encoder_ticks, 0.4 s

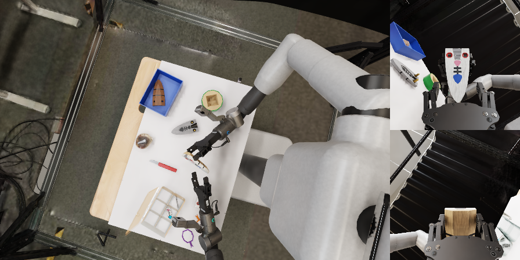R joints 28 41 -94 -86 122 -33 60, 330 -9 218, 55 74 39, 54 4 -84, 58. L joints -36 57 107 -93 -116 -29 -62, 280 65 190, 40 -89 21, -54 -5 84, 72. Camera 325 -62 927, 2 -6 -100, -97 -25 -1
2366,2518,974,1068,3435,1672,2735,58,1637,2700,3260,993,727,1718,1341,72

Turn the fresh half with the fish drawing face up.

2364,2516,979,1065,3439,1670,2734,17,1637,2700,3260,993,727,1718,1341,72
